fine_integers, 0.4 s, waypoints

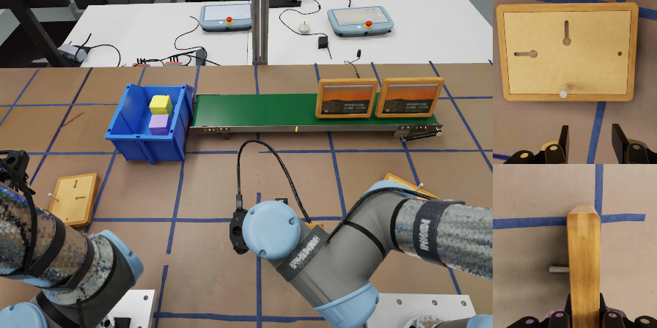R 249 -71 103, 38 -17 -91, 93 2 38, 22. L 332 624 90, 0 0 -100, -98 -18 0, 44. Camera 3 -7 746, 56 4 -83, 2 -100 -4
24927,-7099,10266,19465,19262,2144,2242,33218,62376,9022,-24071,20141,-56,4372

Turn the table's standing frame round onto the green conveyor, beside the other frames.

24946,-7094,10262,19467,19258,2164,4538,33202,63201,7893,-23958,20403,-38,8377
